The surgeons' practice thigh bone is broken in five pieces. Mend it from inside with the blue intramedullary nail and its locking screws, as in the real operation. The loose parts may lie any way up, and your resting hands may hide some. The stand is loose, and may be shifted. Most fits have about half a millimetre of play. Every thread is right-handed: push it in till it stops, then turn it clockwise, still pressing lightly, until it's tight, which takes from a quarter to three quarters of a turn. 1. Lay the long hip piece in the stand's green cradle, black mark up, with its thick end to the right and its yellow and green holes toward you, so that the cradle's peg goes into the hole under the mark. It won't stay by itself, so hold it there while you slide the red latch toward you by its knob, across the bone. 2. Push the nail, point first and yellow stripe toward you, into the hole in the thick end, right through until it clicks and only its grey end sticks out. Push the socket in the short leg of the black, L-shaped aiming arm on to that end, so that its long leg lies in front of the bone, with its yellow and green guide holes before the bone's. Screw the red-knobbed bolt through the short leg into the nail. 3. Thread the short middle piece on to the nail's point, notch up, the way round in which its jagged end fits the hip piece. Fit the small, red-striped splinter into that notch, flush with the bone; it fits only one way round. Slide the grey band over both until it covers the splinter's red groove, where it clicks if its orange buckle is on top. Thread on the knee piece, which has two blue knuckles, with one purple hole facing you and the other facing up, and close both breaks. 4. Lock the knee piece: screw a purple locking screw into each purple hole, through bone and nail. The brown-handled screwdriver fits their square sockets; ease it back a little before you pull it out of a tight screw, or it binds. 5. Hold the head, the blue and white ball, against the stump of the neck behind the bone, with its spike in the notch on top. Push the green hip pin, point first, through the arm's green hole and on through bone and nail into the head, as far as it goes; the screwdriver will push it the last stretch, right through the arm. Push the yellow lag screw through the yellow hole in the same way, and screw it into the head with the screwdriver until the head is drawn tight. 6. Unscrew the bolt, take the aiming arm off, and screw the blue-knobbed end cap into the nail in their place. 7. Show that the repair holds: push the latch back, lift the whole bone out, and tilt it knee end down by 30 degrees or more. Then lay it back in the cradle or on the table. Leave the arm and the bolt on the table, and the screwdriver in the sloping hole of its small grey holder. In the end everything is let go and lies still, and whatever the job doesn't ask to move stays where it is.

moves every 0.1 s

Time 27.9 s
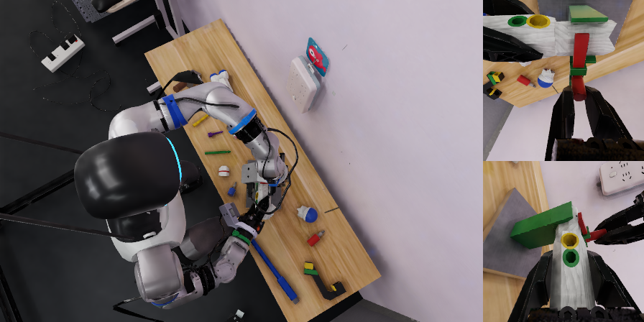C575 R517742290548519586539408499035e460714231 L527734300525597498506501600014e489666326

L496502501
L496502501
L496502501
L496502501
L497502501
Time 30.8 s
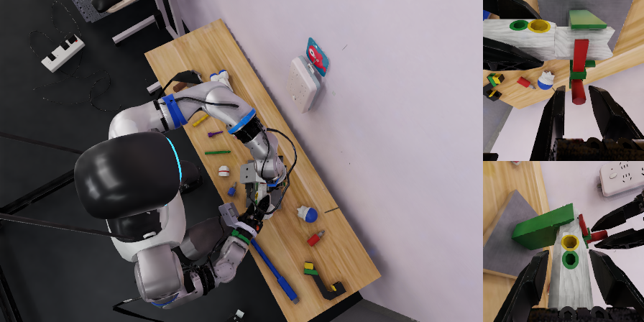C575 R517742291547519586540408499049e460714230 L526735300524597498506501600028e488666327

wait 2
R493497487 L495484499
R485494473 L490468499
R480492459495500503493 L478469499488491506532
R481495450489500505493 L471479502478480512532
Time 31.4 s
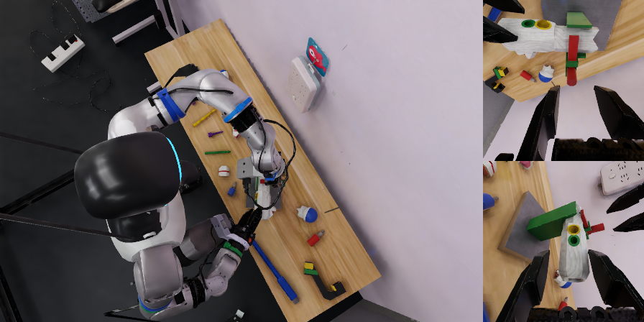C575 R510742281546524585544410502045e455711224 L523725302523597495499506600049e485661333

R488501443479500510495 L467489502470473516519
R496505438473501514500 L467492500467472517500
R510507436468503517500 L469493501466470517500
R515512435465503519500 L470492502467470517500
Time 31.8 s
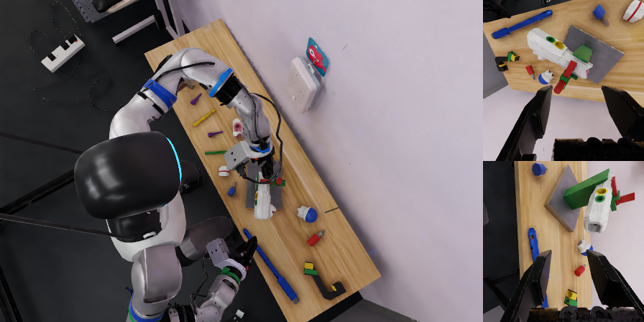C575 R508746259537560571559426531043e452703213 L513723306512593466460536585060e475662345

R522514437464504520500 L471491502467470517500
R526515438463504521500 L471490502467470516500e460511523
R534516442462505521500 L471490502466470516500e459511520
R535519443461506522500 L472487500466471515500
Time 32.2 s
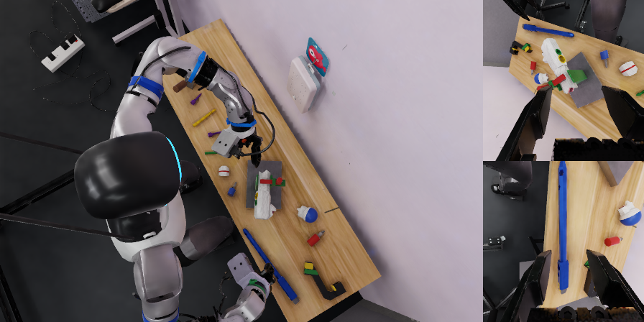C575 R518750241520591536573461556043e467699209 L503721310515578439425549545060e461665353

R543520455463506522500 L474486501466471515500
R551520463464506521500 L474487503466470515500
R533515472475505514500 L473487503465470515500
R505513474484504510500 L474487505466469516500
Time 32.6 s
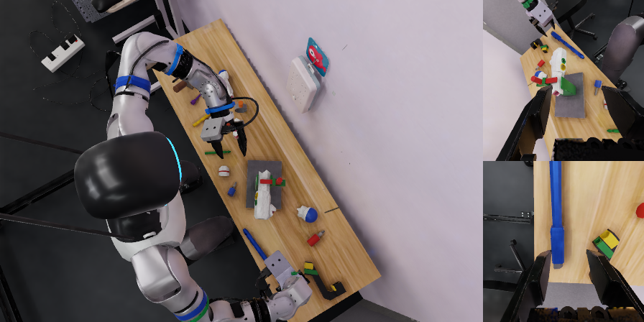C575 R533755233501600505580496560043e490698218 L494718313529555422409542496060e448665356

R495506484493502503500 L474487505466469516500
R503499492497501499500 L474488507466469516500
R505497494 L474489510466469516500
R506496495 L474490511466468516500
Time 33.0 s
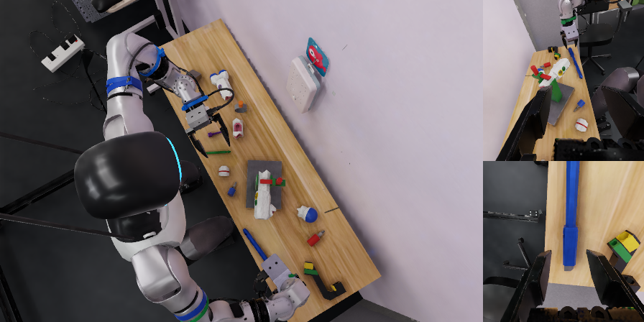C575 R531757231498600501580500560043e489698218 L484715316550531419413514452060e440665356

R506496496 L484493509478478511500
R505496497 L492497506490488505500
R503497498 L497499502497496502500
R502498499 L495501501498498503500
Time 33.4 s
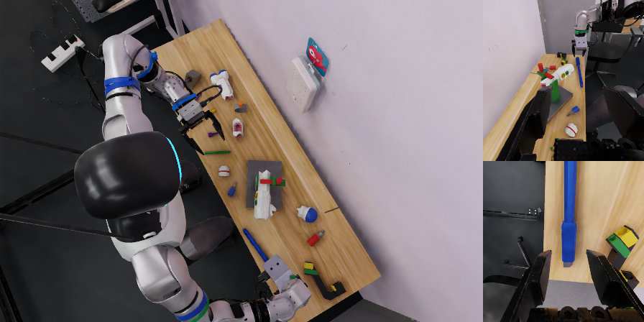C575 R532756230500600501581500559043e489698217 L483713318559524423420504440060e437666356

L494503500498498504500
L495502500498498504500
L496502500499499502500
L498501500
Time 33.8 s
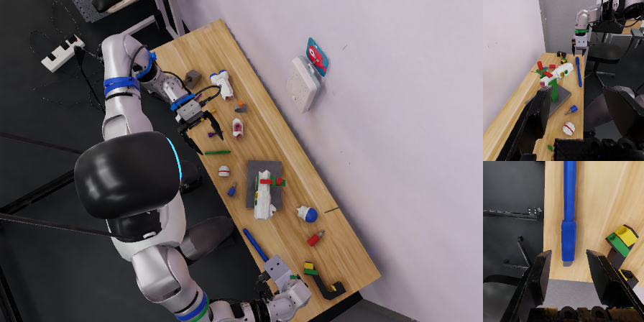C575 R532756230500600501581500559043e490698217 L482714318560524424421502439060e437666356

L498501500
hold
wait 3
R501512500
R502524499
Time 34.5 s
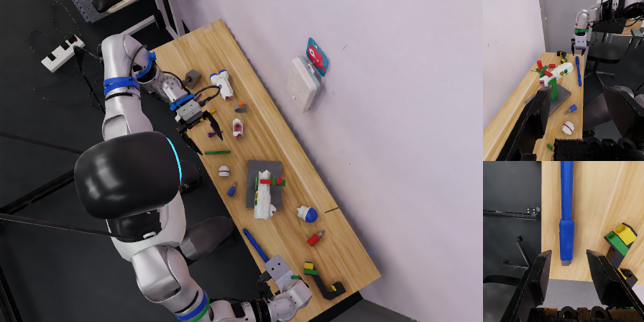C575 R534757230502600501581498558043e490698218 L481714318560524424421501438060e437666356

R499529499
R496525499
R494521498
R495520500
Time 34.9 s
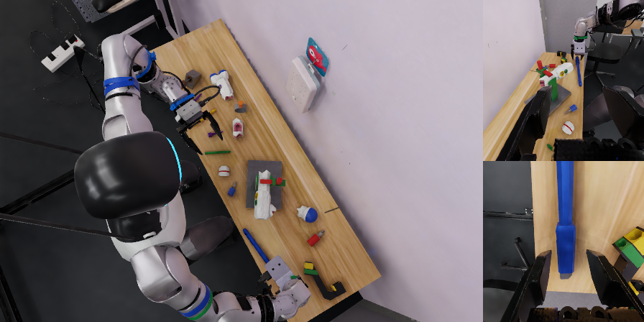C575 R534765230502600501581498558043e493699222 L481714318560524424421501438060e437666356

R495514500
R495509500
R496504500500499502460
R496503501500499502460
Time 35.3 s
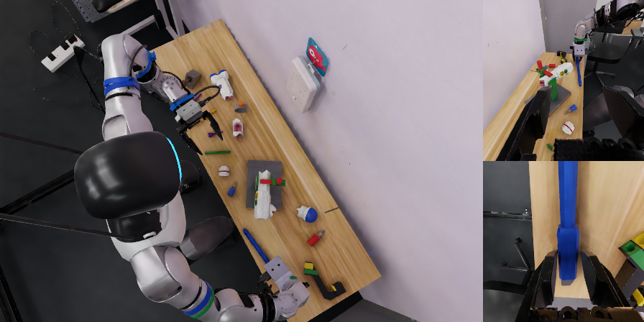C575 R534767229501600501582499558025e494699223 L481714318560524424421501438060e437666356

R496503502500499501473
R496503502500499501479
R496503502500499501479
R496503501500499501479
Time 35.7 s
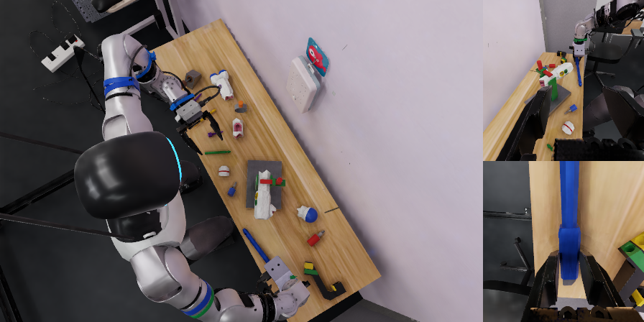C575 R534767229501600500581499558022e494699223 L481714318560524424421501438060e437666356

R497503501
R497502501
R497503501
R497502501
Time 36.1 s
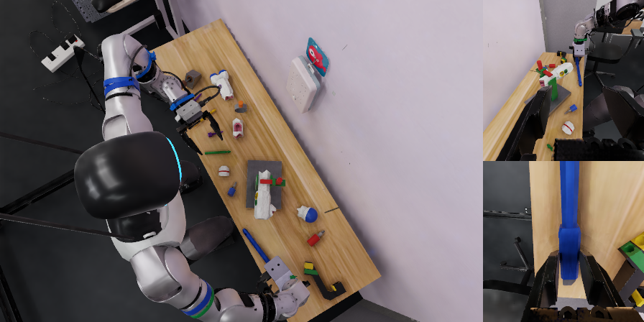C575 R534767229501600500581499559022e493699223 L481714318560524424421501438060e437667356

R497502501
R497502501
R497502501
R497502501
R497502501
R497502501
R497502501
R497502501
R497502501
R496491501 L509516496498493499500
R496479500500501502490 L519533492497486498500
R485469491498514508490 L525544489497483497500
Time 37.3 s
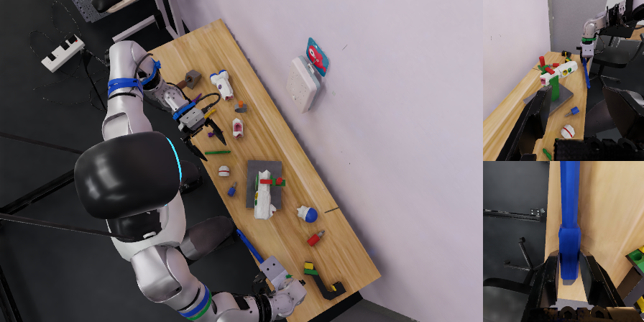C575 R529765229496600498581505559022e491699221 L485721315568521429428499431060e439674355

R482460483497528512490 L527545491499481496500
R471461479496537517490 L527546494499481496500
R469460479496539518490 L527546495500481496500
R467462478495540519490e500464469 L519529498500487497500
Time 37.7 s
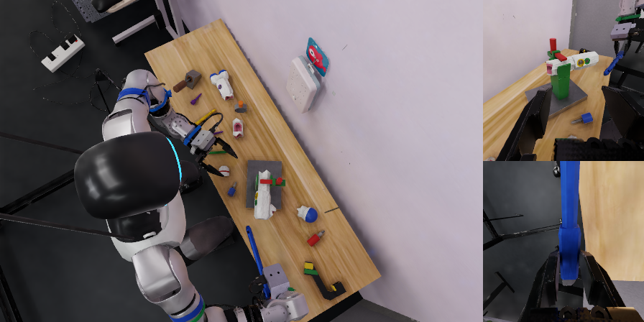C575 R519753220476597496594525522022e486697214 L493737310582516445444498417060e442692349

R464464481496539520490 L510512505502493498500
R471480501500526516490 L504502505
R486490512501514508490 L502500500
R498496515501505502490
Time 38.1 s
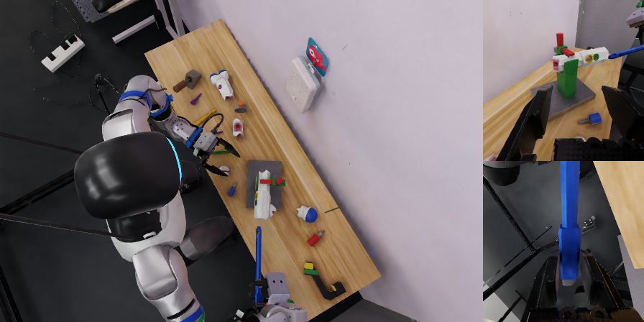C575 R511746219460592502592540495022e487687208 L495738312584516448447501415060e442695347

R502495509
R503496505e506491499
R503496502e505491499
R502496500
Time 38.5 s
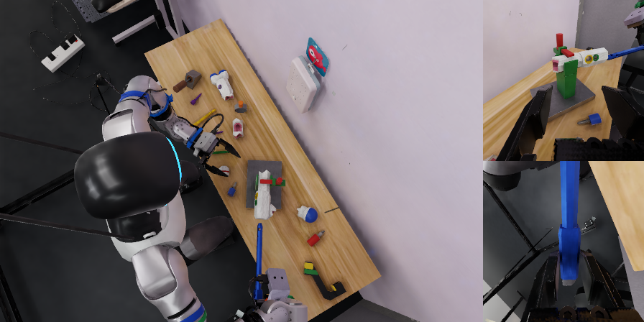C575 R511746221460592503591540494022e489686208 L495738312584515448447500415060e442695347

R502497499
R504496498
R504495498
R504496499
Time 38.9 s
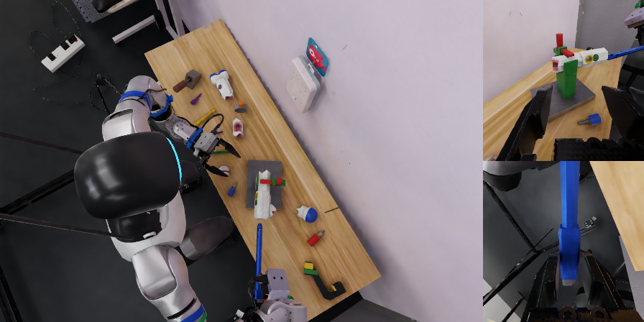C575 R510746221460592503591540494022e489686208 L495738312584515448447500415060e442695347

R503497500
R503498500
R502499500
hold
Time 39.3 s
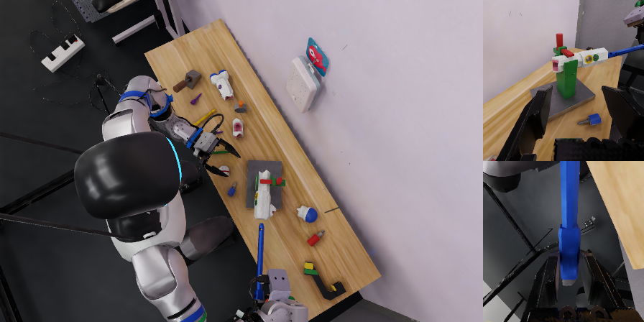C575 R511745221461592503592540493022e488685207 L495738312584515448447500415060e442695347

hold
hold
R503478510512502491490 L505480489500505494476
R506456519523504481490 L510459479499509488476
R509442532532504475490 L512445468498514483487
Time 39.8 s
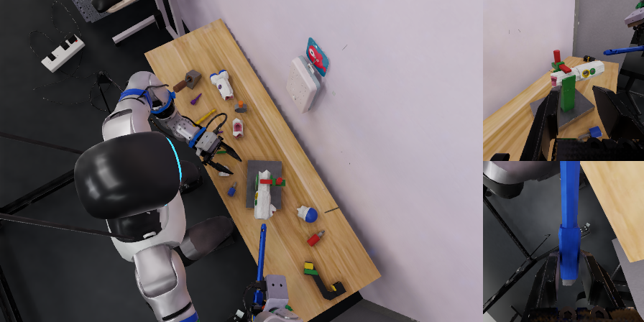C575 R510738221471594517595531493022e482679202 L498730308582507443443505418037e444692349

R518438546538503470490e466462481 L511443465497515483500
R521439550538504467490e464482486 L511442466497514483500
R520442551538505467490 L511442468497514483500
R519448554537505466490 L511442468497514482500
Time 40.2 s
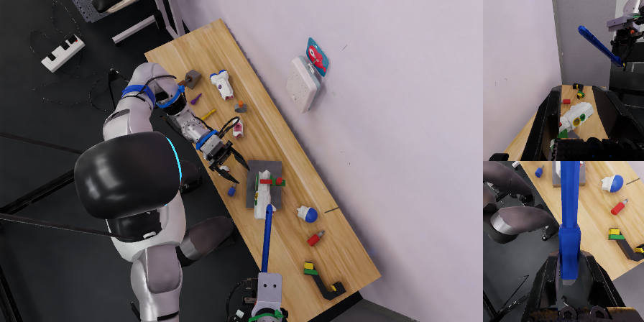C575 R514720236504582557600500493022e469675197 L502710297571489431432515428037e448687351

R515456551534506468490 L511442468498514482500e514493502
R507468555533505471490 L507462479499509488500e507497500
R504476558533506472490 L503481490499504494500
R500487563533505473490 L502493497
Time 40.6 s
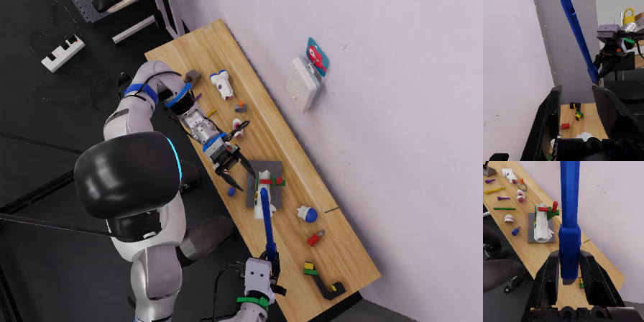C575 R519709255535545582593470477022e460689201 L504699291562480424427523435037e451686352

R497494566532505473490 L501495498
R494500569531504474490 L501496499
R491503570531504475490 L501496500
R488505549519500484490 L501497499
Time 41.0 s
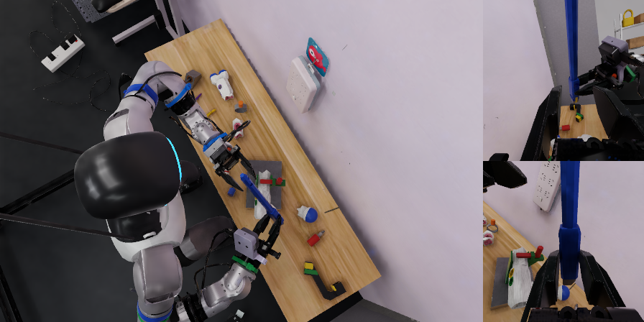C575 R521709277550500586577455455022e457706215 L504699290561479424427523435037e451686351

R487503526508498492490 L501498499
R489500509502497498490
R493497506503498500490
R493497505503498500490
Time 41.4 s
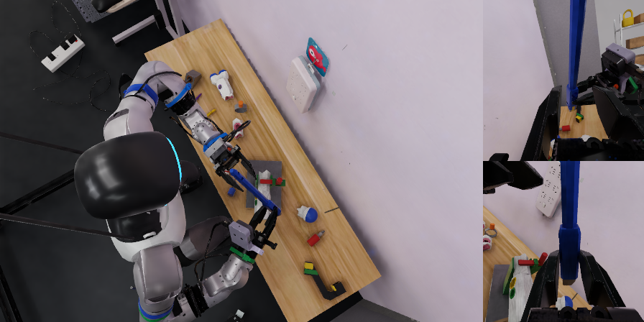C575 R519710280549496587576453455022e457708218 L505698290561479424427523435037e451686351

R494497505503499500490
R495497504
R497498502
R498498502
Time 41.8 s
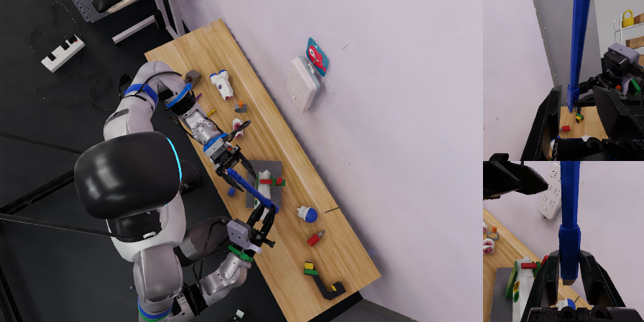C575 R518710281548494587576454455022e456708219 L505698290561479424427523435037e452686351

hold
hold
hold
hold
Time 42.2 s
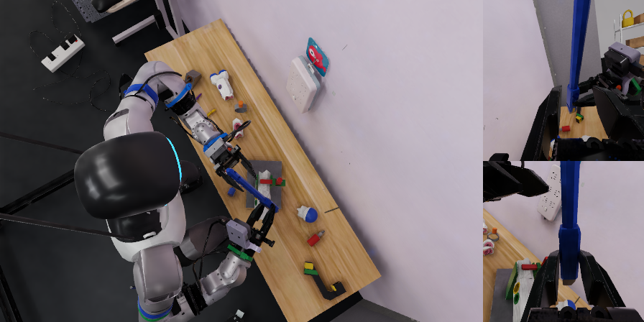C575 R518710282548494587576454455022e456707217 L505698290561479424427523435037e451686352

R499513480487497511490 L504520505505493512523
R498526460473495522490 L507541510509487524524
R498532444465494529490 L508556513513483533513
R500530443466496530490 L507562513513482536500
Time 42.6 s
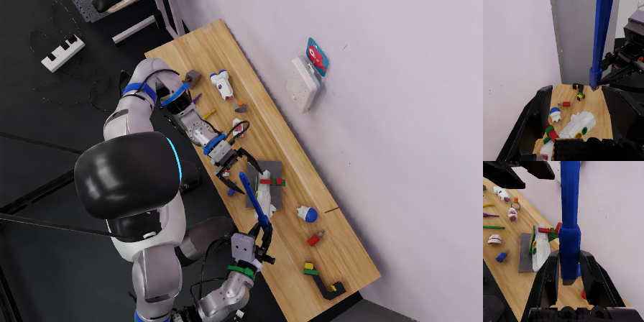C575 R515719268538534586589463475022e458698207 L508710293575504433434512426060e451684352

R500530441465496530490 L507563514514481536500
R500531439464496530490 L506564514514481536500
R500531436464496530490 L502544509509488525500e504507496
R500531435464497529490 L498522505504495513500e499505498
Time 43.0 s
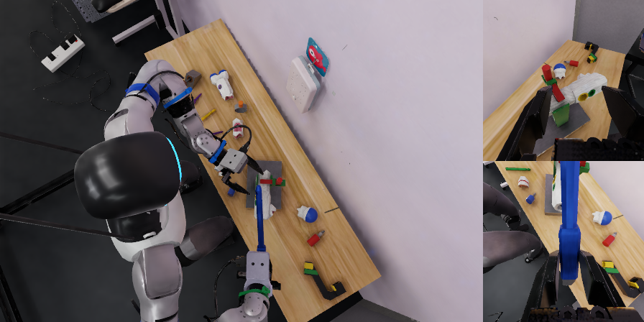C575 R514730248511577563599490495022e469685200 L510728297578539451446501416060e453685352

R499531435463497529490 L498506503501499503500
R496533434462497530490
R495535430460497531490
R491536426459498532490
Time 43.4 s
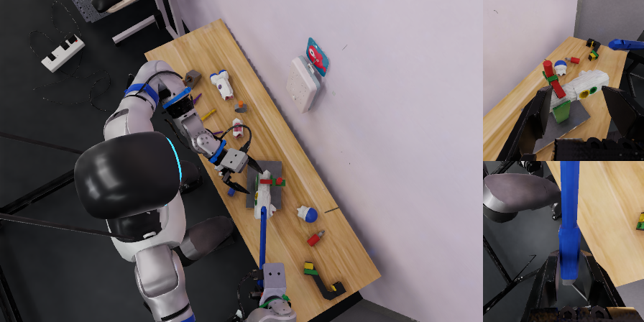C575 R513741230477594527597523501022e483681203 L509728298578540452447500415060e452685352

R491525448468500524490
R491515470478501516490
R498502488489502506490e512495506
R503498495494503501490e509490503
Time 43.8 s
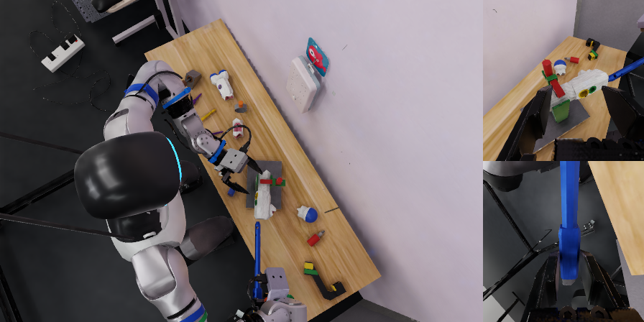C575 R511746222460592504592540498022e489684208 L509729298577541451447500415060e452685352

R504496495497504499490
R502497497498504500490
R506496496498504499490
R507495495499503498490
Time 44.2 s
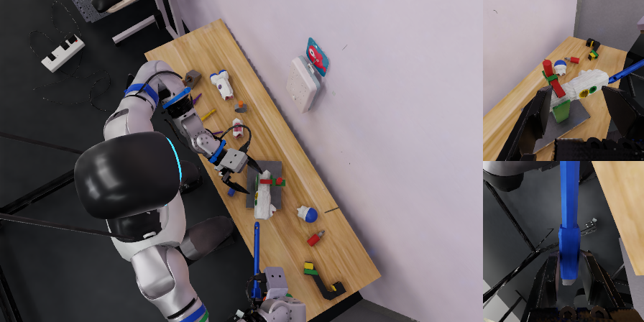C575 R510747222459591503591541496022e490683208 L509729298578540451447500415060e452685352

R507495495499503498490
R507495496499503498490
R506496497499503498490
R504497498
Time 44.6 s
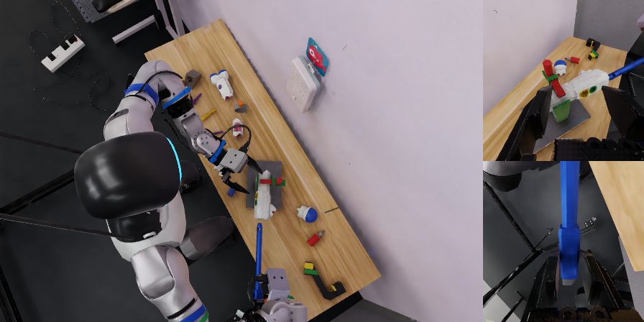C575 R511746221460592503592540494022e491682208 L509729298578540451447500415060e452685352

R503498499
R502499499
hold
hold
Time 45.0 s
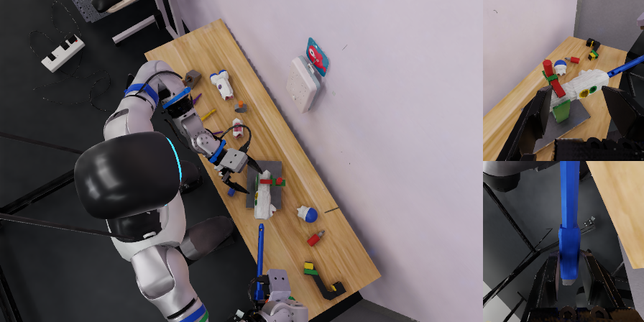C575 R511745221461592503592539493022e491682208 L509729298578540451447500415060e452685352

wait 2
R501500502
R501500503501500499490
R502500504
R501501505502500498490
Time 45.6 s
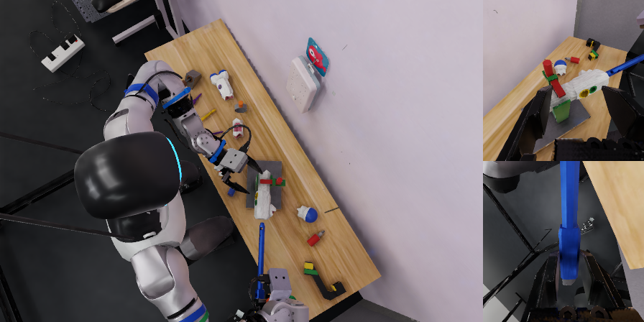C575 R512745221462592504592538494022e491682208 L509729298578540451447500415060e452685352

R501501504e503495500
R500501503e503495500
R498501502
R495503505
